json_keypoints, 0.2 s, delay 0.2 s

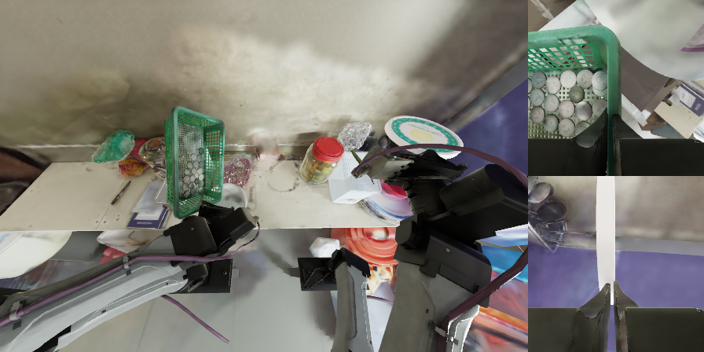R 228 -376 365, 94 -34 -7, 8 0 100, 2. L 194 203 164, 77 27 -58, -64 30 -71, 2. Camera 0 14 626, 55 -1 -84, -2 -100 1
{"right": {"points": [115.2, -336.0, 374.3, 226.9, -376.3, 354.2, 228.7, -376.4, 376.5]}, "left": {"points": [102.1, 170.4, 233.1, 187.3, 206.0, 155.7, 201.6, 199.3, 171.5]}}

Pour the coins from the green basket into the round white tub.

{"right": {"points": [115.2, -335.9, 374.3, 227.0, -376.3, 355.4, 228.6, -376.3, 375.3]}, "left": {"points": [102.3, 165.4, 221.9, 193.4, 211.4, 158.0, 205.2, 203.4, 172.1]}}
